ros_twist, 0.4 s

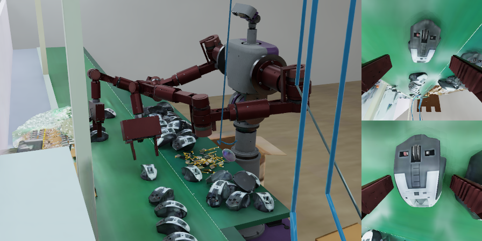R 661 -356 36, 6 16 -99, 7 -99 -16, 88. L 528 93 85, -3 45 -89, -100 -7 0, 91. Camera 947 1676 836, -32 -88 -34, -94 34 0

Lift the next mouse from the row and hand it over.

right_twist: {linear: {x: 0.000, y: 0.000, z: 0.000}, angular: {x: 0.00, y: 0.00, z: 0.00}}
right_gripper: {position: 0.088}
left_twist: {linear: {x: -0.013, y: 0.001, z: -0.055}, angular: {x: 0.00, y: -0.01, z: -0.46}}
left_gripper: {position: 0.092}
